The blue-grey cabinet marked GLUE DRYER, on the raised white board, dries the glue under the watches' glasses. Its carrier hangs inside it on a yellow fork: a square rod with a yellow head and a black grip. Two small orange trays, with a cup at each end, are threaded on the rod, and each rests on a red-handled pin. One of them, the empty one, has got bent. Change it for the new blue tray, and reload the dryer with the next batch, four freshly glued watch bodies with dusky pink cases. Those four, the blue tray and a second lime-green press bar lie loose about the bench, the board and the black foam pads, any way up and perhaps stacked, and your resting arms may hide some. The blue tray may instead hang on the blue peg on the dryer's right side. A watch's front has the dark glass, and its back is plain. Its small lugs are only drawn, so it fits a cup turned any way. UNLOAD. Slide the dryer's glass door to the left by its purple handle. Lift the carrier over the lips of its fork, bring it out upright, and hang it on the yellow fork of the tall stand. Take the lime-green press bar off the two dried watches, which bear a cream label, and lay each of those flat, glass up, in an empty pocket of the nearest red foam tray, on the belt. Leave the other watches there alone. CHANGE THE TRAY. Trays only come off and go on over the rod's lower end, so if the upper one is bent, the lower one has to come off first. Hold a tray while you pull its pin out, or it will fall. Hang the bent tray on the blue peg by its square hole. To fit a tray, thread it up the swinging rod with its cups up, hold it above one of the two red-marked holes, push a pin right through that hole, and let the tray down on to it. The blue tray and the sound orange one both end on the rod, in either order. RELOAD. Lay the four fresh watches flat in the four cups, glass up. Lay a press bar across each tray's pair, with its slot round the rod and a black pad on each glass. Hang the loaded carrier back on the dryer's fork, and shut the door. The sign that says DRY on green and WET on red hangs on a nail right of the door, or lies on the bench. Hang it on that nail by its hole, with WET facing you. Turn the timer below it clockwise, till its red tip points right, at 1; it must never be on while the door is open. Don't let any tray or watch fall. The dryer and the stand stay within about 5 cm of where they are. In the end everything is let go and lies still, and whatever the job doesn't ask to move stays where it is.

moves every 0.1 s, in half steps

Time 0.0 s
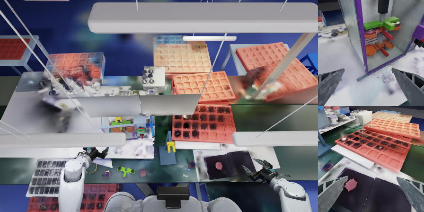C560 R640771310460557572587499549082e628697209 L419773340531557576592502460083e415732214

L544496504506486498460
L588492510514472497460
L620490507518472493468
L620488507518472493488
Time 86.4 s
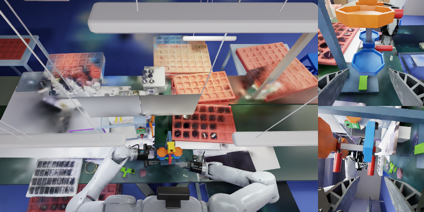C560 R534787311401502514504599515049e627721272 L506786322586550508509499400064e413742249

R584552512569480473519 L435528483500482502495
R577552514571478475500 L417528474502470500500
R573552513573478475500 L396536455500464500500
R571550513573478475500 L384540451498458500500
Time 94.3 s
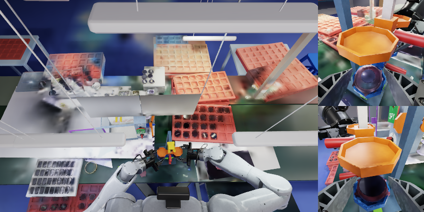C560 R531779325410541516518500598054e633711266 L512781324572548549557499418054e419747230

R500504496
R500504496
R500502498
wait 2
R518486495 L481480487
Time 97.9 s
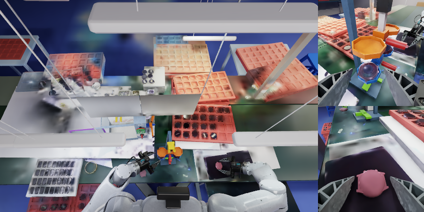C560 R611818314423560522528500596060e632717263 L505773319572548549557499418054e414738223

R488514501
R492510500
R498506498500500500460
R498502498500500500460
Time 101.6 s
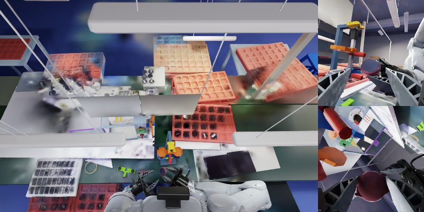C560 R510775298412480543455561435045e623735265 L504775293581469549548488413060e436744203

hold
hold
hold
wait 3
L518496507498500500500
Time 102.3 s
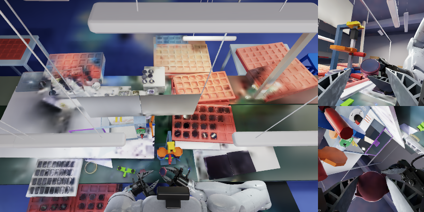C560 R511775299412479543454561435045e623735265 L504775293582470549548488413060e437744203

L535492516496500502500
L537484518
L531482517
L525486517
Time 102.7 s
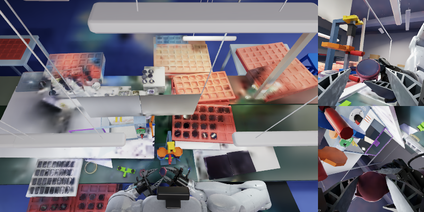C560 R511775299412479543454561435045e623735265 L511774295582472550548486413060e440746203

L519486515
L512490511
L508492506
L506494504500500498460
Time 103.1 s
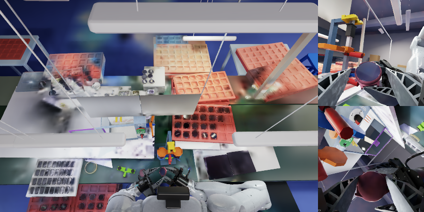C560 R511775299412479543454561435045e623735265 L513773297582472550548486413053e441747203

L504494504500500498460
L502496502500500498460
L502496502500500500460
L502496502500500500460
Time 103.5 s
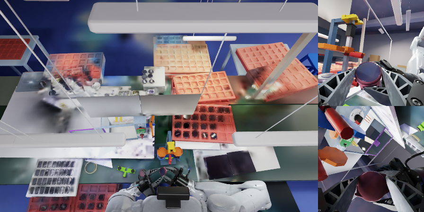C560 R511774299412479543454561436045e623735265 L513773297582472550548486413045e441747203

L502496502500500498460
L502496502
L502496502
hold
hold
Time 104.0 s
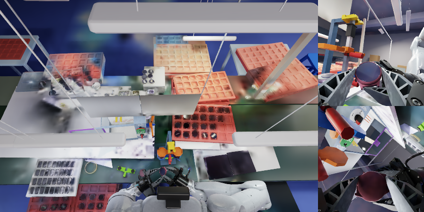C560 R511774299412479543454561436045e624735265 L513773297582472550548486413045e441747203

R500502498500500500514
R500502498500500500513
R527508485500498500510
R553514474
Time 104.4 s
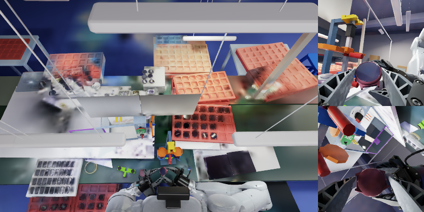C560 R512774298412478542454561436056e624734264 L513773297582471550548486413045e441747203

R555522476
R543518482
R522508491
R510506498
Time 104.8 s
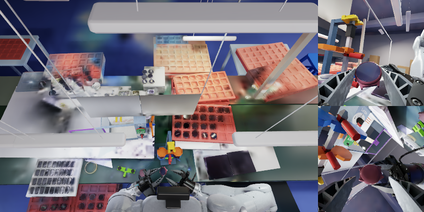C560 R520776294412479542454561435056e627731261 L513772297582471550548486413045e441747203

R504502500
hold
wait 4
R511516517533496489488 L467468519495508526490
R521530533565490481488 L434436539490516552490
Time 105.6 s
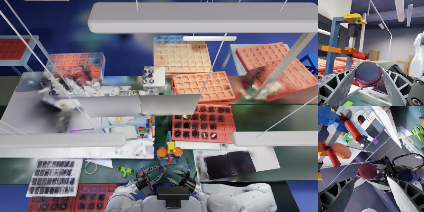C560 R522779295410477536459573445048e626732262 L509769301586484548547487413045e435744204

R524536551575488477494 L428420553493520560490
R522536553575486477500 L437428557491520560490
R522534553577488479500 L457446558494518552490
R520534551577488479500 L475460557496516546490
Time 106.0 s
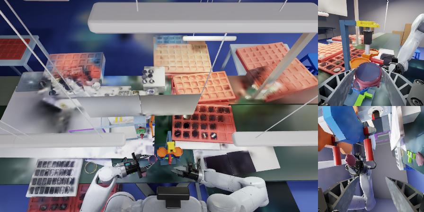C560 R528787303403479513477597491045e622735269 L498757313590523537539495408045e415733216

R520534549575486479500 L498480550496514542490
R520532551573488479500 L516492543498514538490
R520532553575488479500 L525504523497512528490
R520532551575486479500 L525510513499510520490
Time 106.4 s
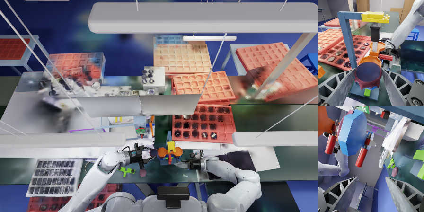C560 R533795311400493494491590542045e617736277 L500757320585545529532501405045e405729235

R520532553575486479500 L516508505500506508490
R520530553577486479500 L504502502
R520530553577488479500
R522530553575488479500
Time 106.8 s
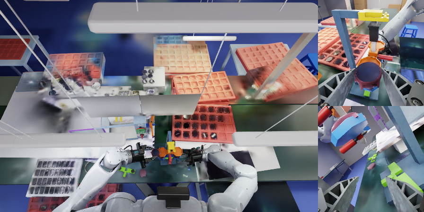C560 R538803321402515486496555584045e614734283 L502757320584546527530501405045e404728239

R522530551575486479500
R522530551575486481500
R518524543563488483500
R514520535553490484500
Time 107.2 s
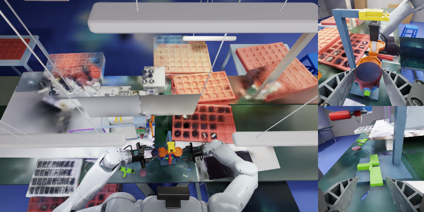C560 R543810330407536490492508599045e614731286 L502757320584546527530501405045e404728239

R507506518528494493500
R500498506506498500500
hold
hold
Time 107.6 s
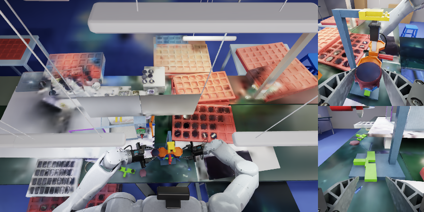C560 R544810331408538491491500600045e615730286 L502757320584546527530501405045e404728239

R496498500
hold
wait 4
R484512495 L512502501502500494490
R468526491 L522504503507500486490
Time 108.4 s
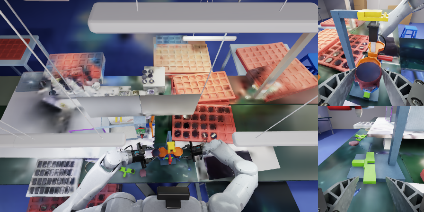C560 R542811332408538492491500600045e614730286 L503757320585545527530502404045e404728239

R467530486 L526504507504498490490
R470526489 L528504509
R476522493 L528500509
R480518493 L528500509
